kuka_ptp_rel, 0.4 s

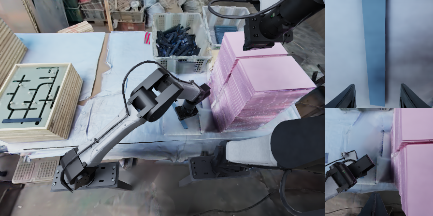R joints -13 78 97 -84 -6 -12, 275 -276 499, 44 0 -90, 0 -100 0, 0. L joints -56 159 116 -46 -3 -73, 285 -168 44, 5 2 -100, 31 -95 -1, 47. Camera -74 0 768, 50 -7 -86, -7 -100 4

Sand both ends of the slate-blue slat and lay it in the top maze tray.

L: PTP_REL {A1 0.01, A2 1.75, A3 -0.04, A4 1.72, A5 0.01, A6 0.03}
L: GRIP(46.7)
